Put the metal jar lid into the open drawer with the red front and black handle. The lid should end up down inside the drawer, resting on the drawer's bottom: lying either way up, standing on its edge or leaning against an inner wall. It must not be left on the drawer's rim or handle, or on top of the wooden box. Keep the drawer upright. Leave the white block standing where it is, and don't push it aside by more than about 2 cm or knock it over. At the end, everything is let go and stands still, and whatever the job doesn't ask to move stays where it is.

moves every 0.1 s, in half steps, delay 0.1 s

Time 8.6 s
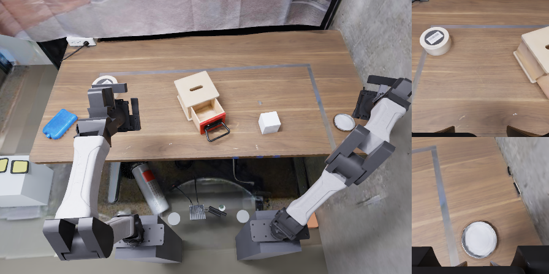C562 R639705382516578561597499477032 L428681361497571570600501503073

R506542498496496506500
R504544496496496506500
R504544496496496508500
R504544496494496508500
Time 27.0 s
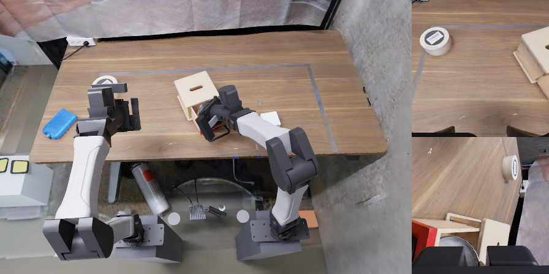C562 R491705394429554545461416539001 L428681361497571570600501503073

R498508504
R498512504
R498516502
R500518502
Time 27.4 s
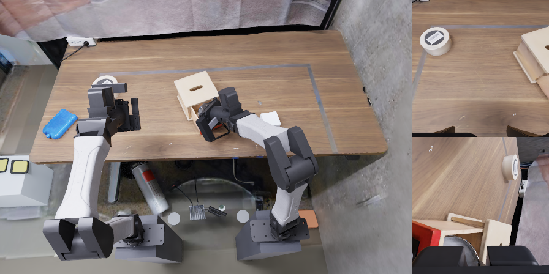C562 R491707395428553546462416538001 L428681361497571570600501503073

R500514502
R500508502
hold
hold
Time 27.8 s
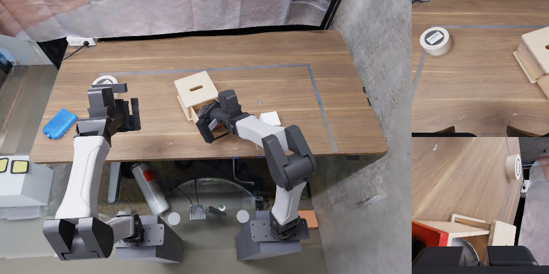C562 R491709395428553546462416538001 L428681361497571570600501503073

hold
hold
R500502500498502500517
R500502500498502500517
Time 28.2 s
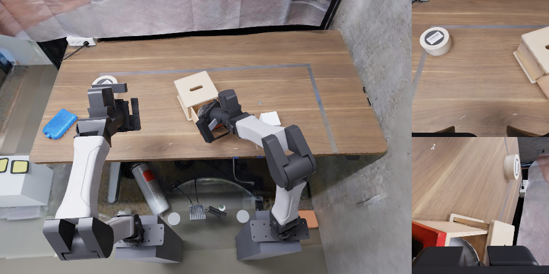C562 R491709395428552546462415537002 L428681361497571570600501503073

R500502500498502500516
hold
hold
hold
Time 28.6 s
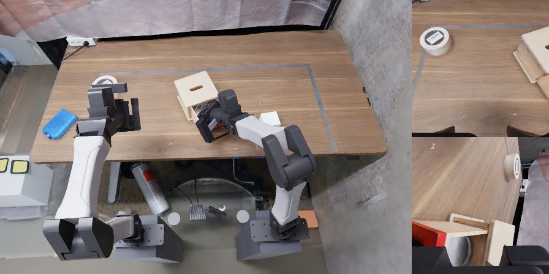C562 R491709395429552547462415537019 L428681361497571570600501503073

hold
R512478493
R523456485
R543424470
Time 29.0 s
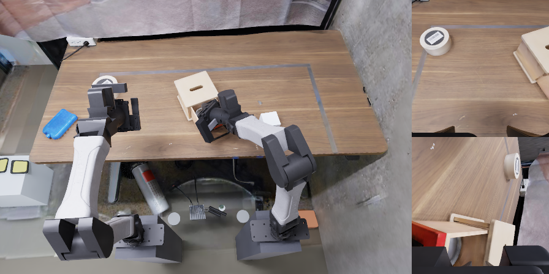C562 R491709395429553547462415538019 L428681361497571570600501503073

R560394457
R585376444
R601384435
R575434441498494500500
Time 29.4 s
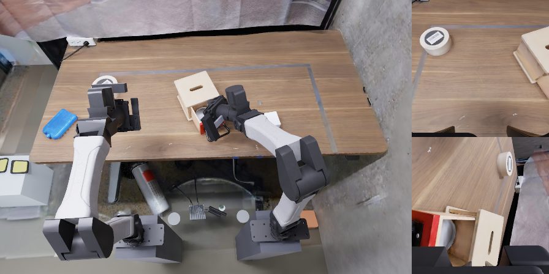C562 R499695391430551550464415538019 L428681361497571570600501503073

R538478452494490498500
R508508462490488498500
R502512466490488498500
R499502472494488500500
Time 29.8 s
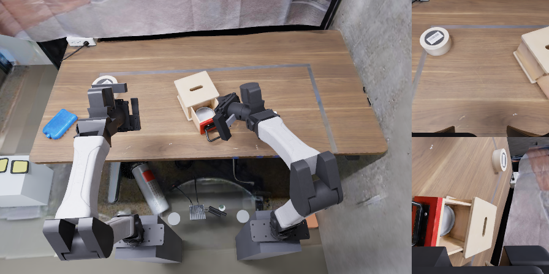C562 R507690388431551551465415538019 L428681361497571570600501503073

R499496476498490500500
R499494478498490500500
R499494480498490500500
R499492480500490500500
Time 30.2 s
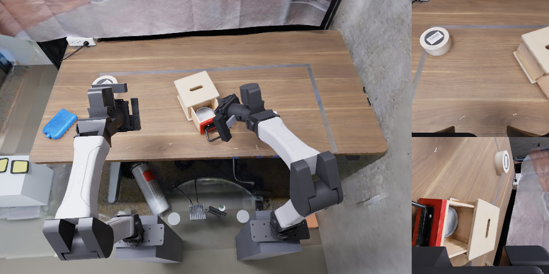C562 R507691387430552549464415539019 L428681361497571570600501503073

R499492480500490500500
R499492480500492500500
R499492480500492500500
R499490482500492500500
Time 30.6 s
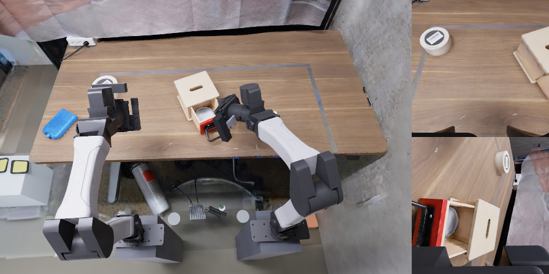C562 R507691387430552549464415539019 L428681361497571570600501503073

R501490482500492500500
R501488484500492500500
R501488482500492500500
R501488482500492500500
R501488482500492500500
R501488482500492500500
R501488482500492500500
R499488484500492502500
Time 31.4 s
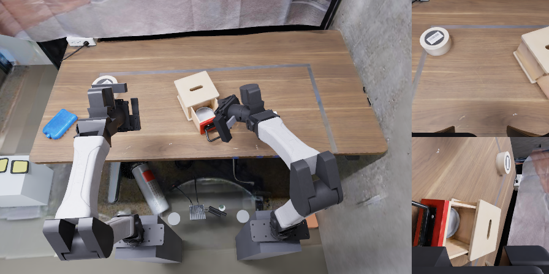C562 R507692387430553548463416539019 L428681361497571570600501503073

R499484488502494502500
R500484492
R502486496
R504488498
